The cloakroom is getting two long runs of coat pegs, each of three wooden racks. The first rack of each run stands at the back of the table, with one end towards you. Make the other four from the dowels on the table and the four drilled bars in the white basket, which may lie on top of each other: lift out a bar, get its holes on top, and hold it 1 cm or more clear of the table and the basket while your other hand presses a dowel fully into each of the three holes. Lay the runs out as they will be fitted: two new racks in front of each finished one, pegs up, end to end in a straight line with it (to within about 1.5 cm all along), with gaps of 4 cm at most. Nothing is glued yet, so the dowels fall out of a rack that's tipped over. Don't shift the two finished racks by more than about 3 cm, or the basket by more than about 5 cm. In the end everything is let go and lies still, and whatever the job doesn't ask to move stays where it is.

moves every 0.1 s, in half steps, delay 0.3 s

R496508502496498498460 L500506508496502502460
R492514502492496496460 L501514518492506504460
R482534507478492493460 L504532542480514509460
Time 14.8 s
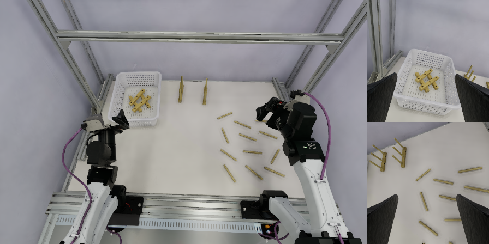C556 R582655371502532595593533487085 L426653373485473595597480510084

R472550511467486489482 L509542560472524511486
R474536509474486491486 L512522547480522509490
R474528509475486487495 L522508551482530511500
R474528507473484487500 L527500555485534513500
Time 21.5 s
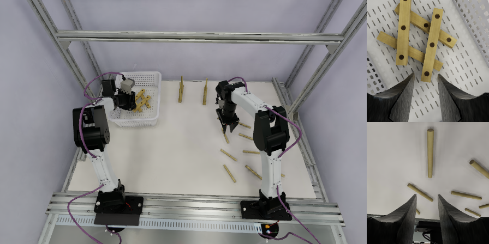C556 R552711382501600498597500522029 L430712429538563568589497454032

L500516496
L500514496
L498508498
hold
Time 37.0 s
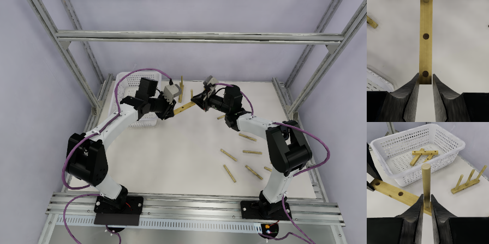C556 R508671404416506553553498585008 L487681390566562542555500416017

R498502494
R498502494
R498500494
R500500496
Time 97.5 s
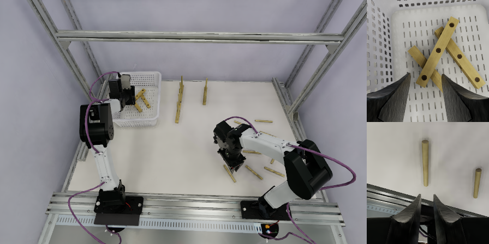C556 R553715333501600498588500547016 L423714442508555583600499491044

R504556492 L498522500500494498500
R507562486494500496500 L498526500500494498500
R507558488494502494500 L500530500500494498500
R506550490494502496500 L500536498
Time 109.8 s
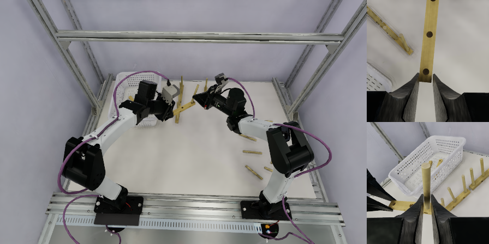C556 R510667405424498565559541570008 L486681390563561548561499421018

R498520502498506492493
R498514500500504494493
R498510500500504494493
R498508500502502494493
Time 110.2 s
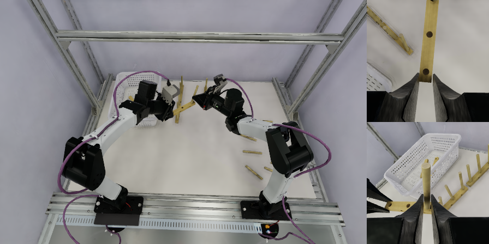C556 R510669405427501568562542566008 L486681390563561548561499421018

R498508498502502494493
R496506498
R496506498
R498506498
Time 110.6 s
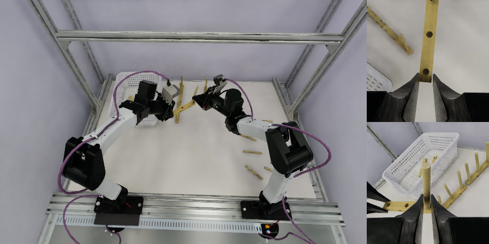C556 R510670405427502569563541566008 L486681390563561548561499421018

R500506498
R500504498
R502504500
R502504500
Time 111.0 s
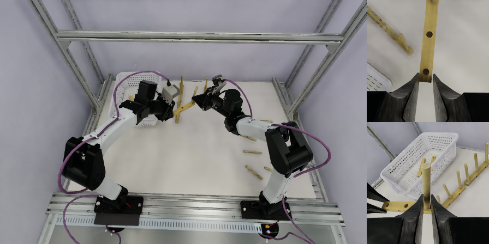C556 R510670405428502569564539566008 L486681390563561548561499421018

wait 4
R502502502502502496493
R502502504508504492493
R502502504512504489493
R504502506513504487493
R504502506513502487493
R506502506513502487493
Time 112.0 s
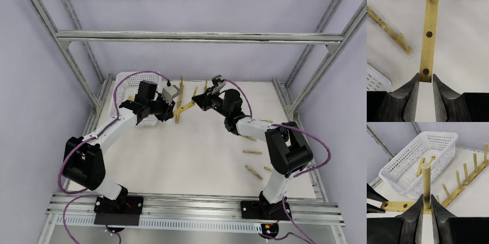C556 R510671406428502570565537566008 L486682389563561548561499421018

R500500500519496483493
R498500496525492479493
R496500494529488475493
R494500490533486472493
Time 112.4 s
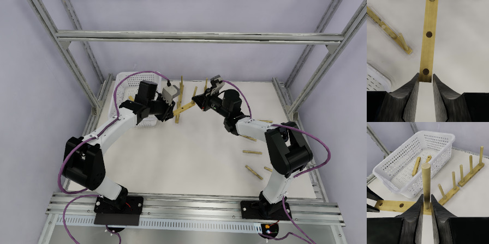C556 R510671406428503569567529568008 L486682389563561548561499421018

R491500488535484472493
R489502486535482472493
R491500488525486479493
R494500492517490487493
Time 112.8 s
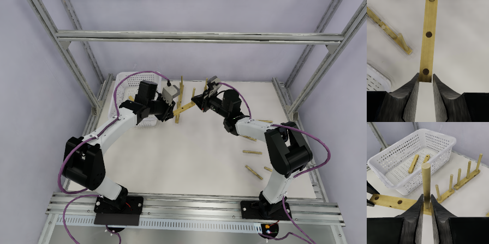C556 R509671405424503565565512575008 L486681389563561548561499421018

R496500494510494494493
R496500494504496498493
R498500496
R498500496
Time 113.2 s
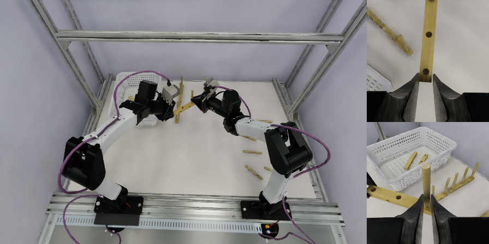C556 R508672404422503562562499578008 L486681390563561548561499421018

R498500496
R498498496
R498500496
R498500496
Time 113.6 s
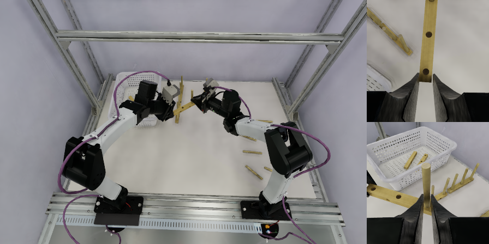C556 R508672404421503562562498579008 L486681390563560548561499421018

hold
R498500496
R498500496
hold
R498500496500498500519
R498500496500498500519
R498498498500498500517
R500500500
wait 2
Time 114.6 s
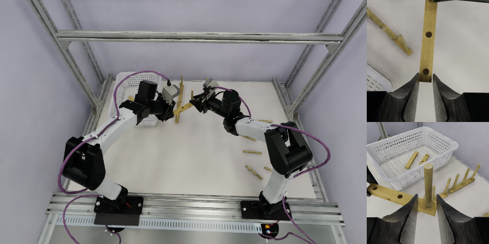C556 R508672403420503560560498580026 L486681390563560548561499421018

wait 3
R510500498
R518500491
R537496474
R558486461
R578476458500500494500
R592474464497500488500
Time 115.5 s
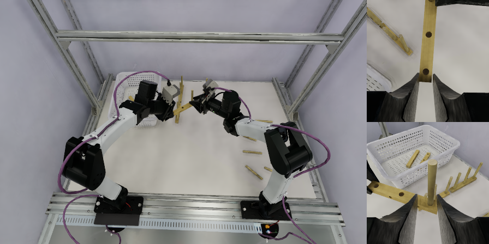C556 R508675402420505560560499580026 L486681390563561548561499421018

R581486474495498484500
R573520483487494473500
R564550489476492463500
R566564497470492455500
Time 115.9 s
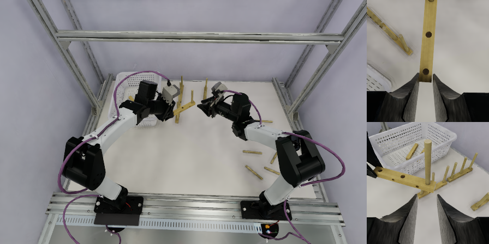C556 R520670397422507562562498579026 L486681390563561548561499421018

R570548505470492453500
R570542507472490453500
R572556503468490451500
R574574497464490452500
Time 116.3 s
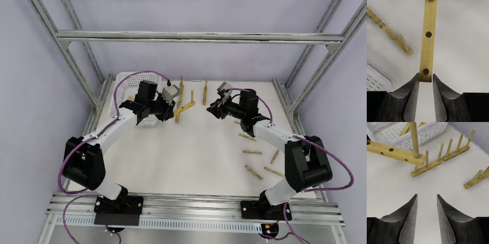C556 R529677397424528559560497580026 L486681390563561548561499421018

R576580493460490452500
R578574492462492450500
R582566496464492450500
R584564494466492450500
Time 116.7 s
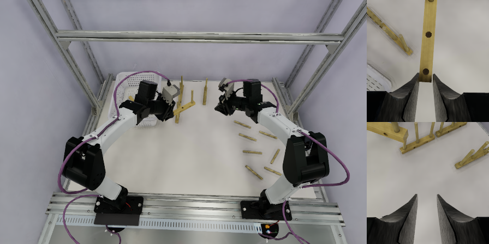C556 R538682399430548552557495582026 L486681390563561548561499421018

R586564494464494450500
R588566492464494450500
R588564492464494450500
R590562490464494450500
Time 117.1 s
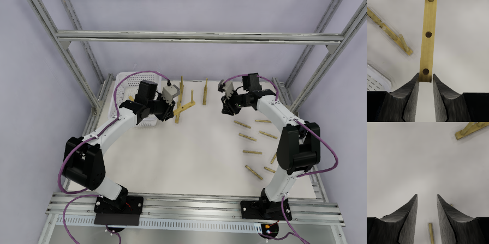C556 R547690400442570541554495584026 L486681390563561548561499421018

R592560490464494450500
R594558492464496450500
R592556490464496452500
R573540487472496463500
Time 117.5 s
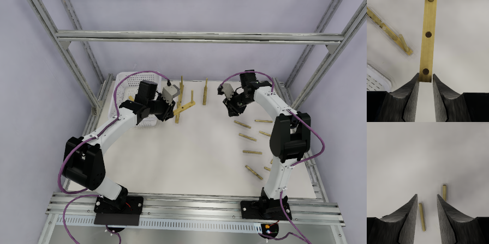C556 R558701402461588526550496587026 L486681390563561548561499421018

R565534485474496467500
R559526485477498471500
R556520493479498473500
R550520492481498477500
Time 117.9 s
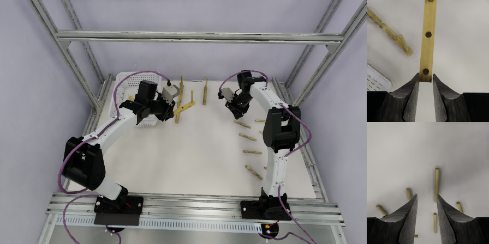C556 R568709402479597513548498588026 L486681390563561548561499421018

R545520486481500481500
R541514486483500483500
R538512490485500485500
R536512492485500487500
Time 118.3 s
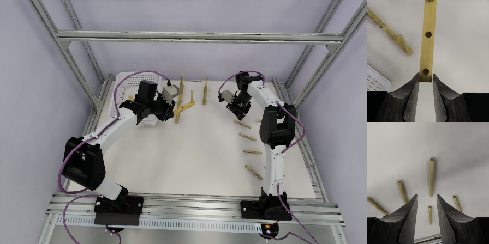C556 R572711403488599509546498589026 L486681390563561548561499421018

R534510490485500489500
R532510491485500489500
R532510489485500489500
R528506489488500493500
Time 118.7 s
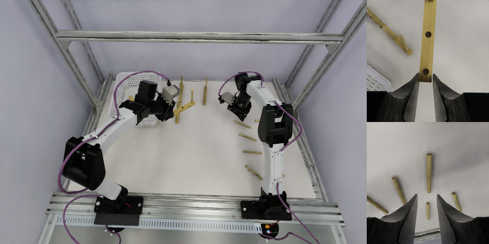C556 R575714404495600505546498589026 L486681390563561548561499421018

R523504487490500494500
R519502487492500496500
R520500489492500496500
R518500489492500498500
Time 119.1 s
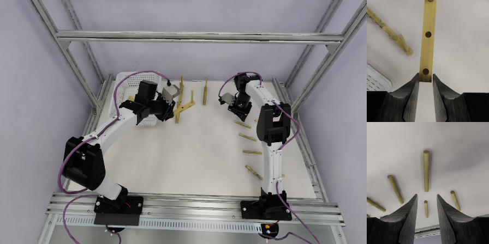C556 R577715404499600502546499589026 L486681390563561548561499421018

R518500489492500498500
R514500489494500498500
R510502492
R502502494
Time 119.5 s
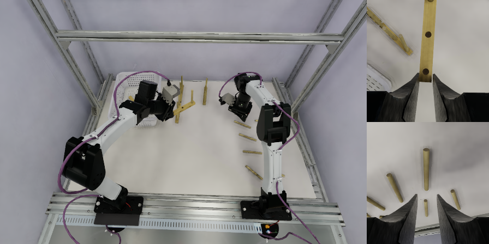C556 R578714403499600501546499589026 L486681390563561548561499421018

hold
hold
hold
hold
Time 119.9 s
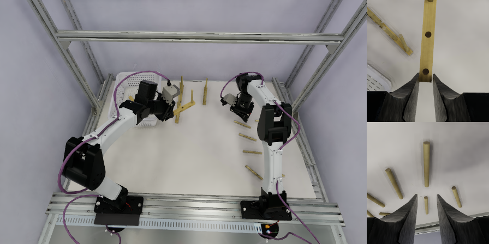C556 R579714402500600499546501589026 L486681390563561548561499421018

R500518500
R502532500
R502546500
R502552500
R502548502
R502538506
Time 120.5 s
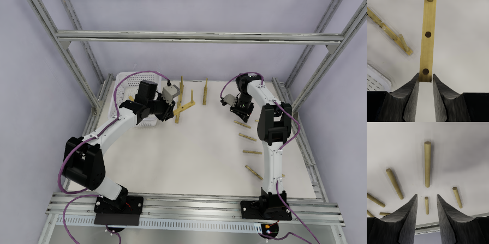C556 R579716402500600498546501589026 L486681390563561548561499421018

R502532506
R504528504502502500500
R504530502
R504532500
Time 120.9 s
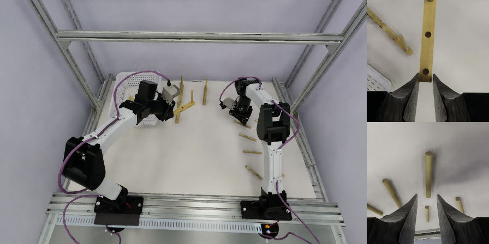C556 R579722402500600498545501589026 L486681390563561548561499421018

R506532498
R504524498
R504516498
R504512500
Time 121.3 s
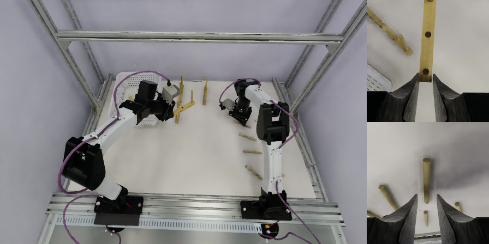C556 R579724402500600498545501589026 L486681390563561548561499421018

R504510500
R504510498
R504510498
R504510496
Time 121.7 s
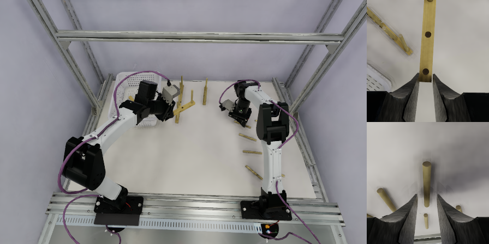C556 R579726402500600499545501589026 L486681390563561548561499421017

R502506498
hold
hold
hold
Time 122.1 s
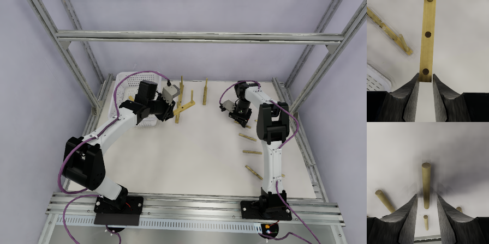C556 R580727402500600498546501589026 L486681390563561548561499421017

R500500498500502500474
R500500498500502500474
R500500498498500502484
R498500494498500502493
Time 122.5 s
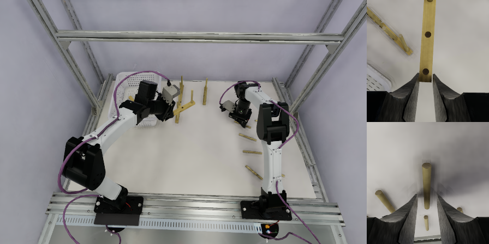C556 R580727402500600499546501589017 L486681390563561548561499421017

R498500494498500502493
R498500496498500502493
R498500496
R498500496
R498500496
R498500496
R498486496
R498470496
R496436494500502504493
R492402496502502508493
R478376507513506521493
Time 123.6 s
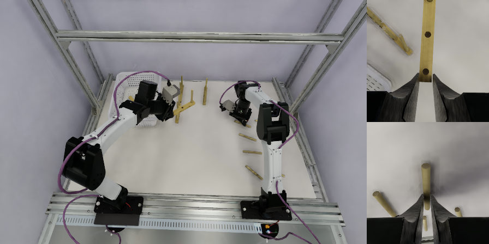C556 R580727402500600499546501589008 L486681390563561548561499421017

R464362512524508535493
R456362506528510545493
R450362504530512549493
R444374501528512553493
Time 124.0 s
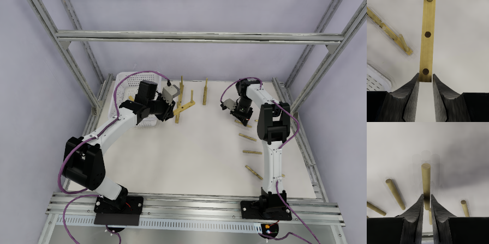C556 R579721400495600494547507588008 L486681390563561548561499421017

R440390495524512553493
R438400495525512555493
R438398497527514555493
R438392503529514557493
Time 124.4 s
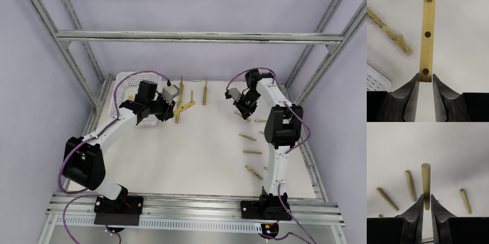C556 R573704399471595506550510586008 L486681390563561548561499421017

R436384509533514557493
R435382513535512558493
R430384509535512558493
R424384507535512558493
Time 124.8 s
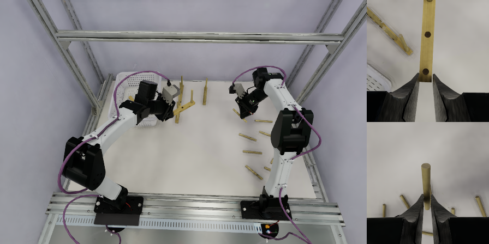C556 R567695395450586513554519582008 L486681390563561548561499421017

R418384508537512558493
R408384506537512558493
R400384505539512558493
R392390503539510556493
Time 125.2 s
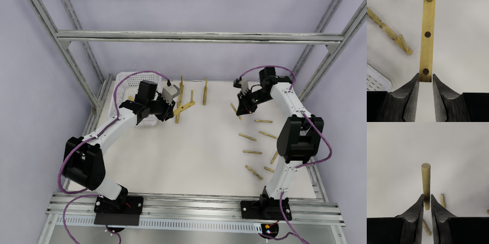C556 R559685392433570524555526579008 L486681390563561548561499421017

R386392503538508552493
R396396507538506546493
R400396509538508544493
R402398507538508544493
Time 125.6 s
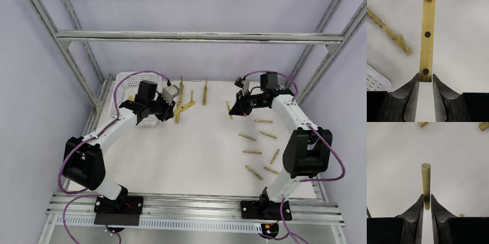C556 R547679388421551535555533577008 L486681390563561548561499421017

R404398502536508542493
R402394503538510542493
R406390506538514544493
R412392504538516542493
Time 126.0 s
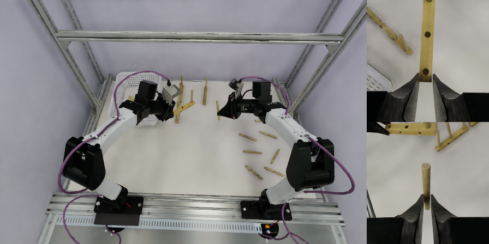C556 R535675385416537539552537577008 L486681390563561548561499421017

R411392516540516546493
R409390528542518548493
R426396535540516544493
R432416553536514542493
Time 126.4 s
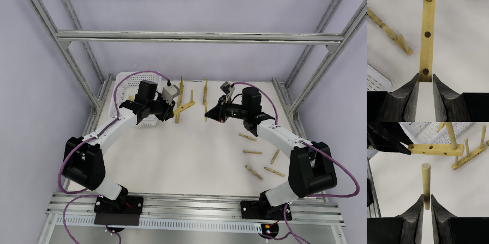C556 R519671382412521543548541577008 L486681390563561548561499421017

R443432567534514538493
R457436558530512533493
R458430554531510529493
R460408550535508528493
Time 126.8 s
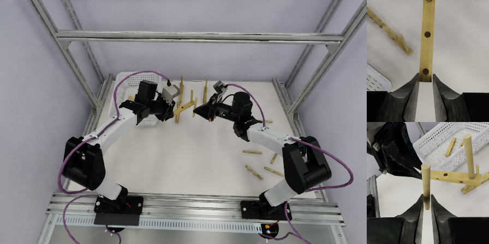C556 R508668386412504547545541579008 L486681390563561548561499421017

R458402552537508528493
R466422542531510521493
R473438529523512515493
R481442521521512511493
